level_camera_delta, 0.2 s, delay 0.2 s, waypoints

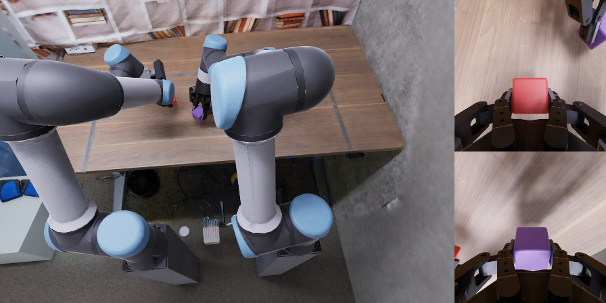R -130 869 647, -28 91 -30, 73 0 -68, 39. L -259 871 719, 41 91 10, 25 -1 -97, 39. Camera 946, -2 88 48, 100 2 0

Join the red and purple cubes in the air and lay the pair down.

R474504536501525499461 L499500500500501500461
